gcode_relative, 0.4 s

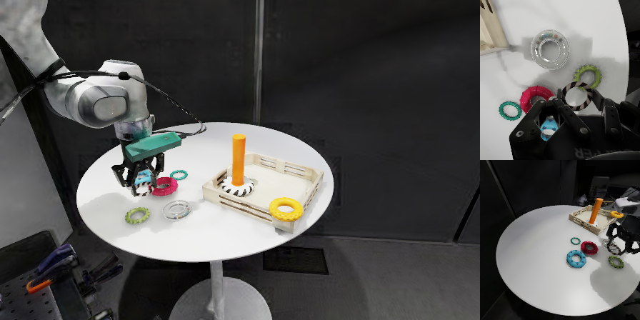R 432 169 75, -1 1 -100, -100 -2 1, 60. Camera 189 -478 520, 61 63 -48, 72 -69 0

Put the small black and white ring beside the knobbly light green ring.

G91 G1 X-27.1 Y37.8 Z-5.1 A0.0 B0.0 C0.0 S19.2
